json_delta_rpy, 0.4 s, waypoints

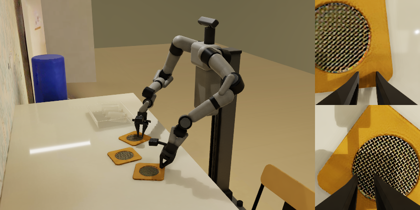R 401 -7 18, 23 36 -91, 88 -48 3, 22. L 406 356 19, 36 -21 -91, -53 -85 -2, 22. Camera 931 1690 852, -33 -88 -34, -94 35 0

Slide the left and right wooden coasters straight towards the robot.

{"right": {"position": {"x": -50.0, "y": -4.0, "z": -16.1}, "rotation": {"roll": -1.2, "pitch": 2.1, "yaw": -0.5}, "grip": 0.25}, "left": {"position": {"x": -57.0, "y": 6.6, "z": -14.9}, "rotation": {"roll": 2.6, "pitch": 5.4, "yaw": 1.2}, "grip": 0.24}}
